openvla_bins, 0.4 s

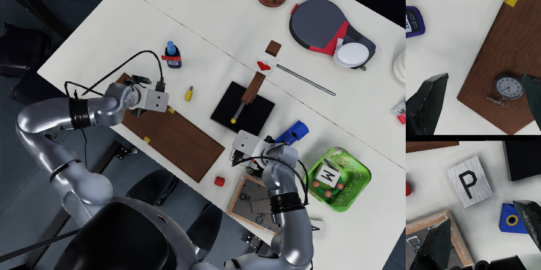R 141 61 775, -19 8 98, 49 -86 16, 69. L -161 -111 802, 15 -14 98, -22 96 17, 67. Camera 833, 0 -22 -98

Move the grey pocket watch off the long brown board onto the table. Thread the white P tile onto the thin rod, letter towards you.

121 126 131 123 127 114 218 115 142 131 101 71 199 202
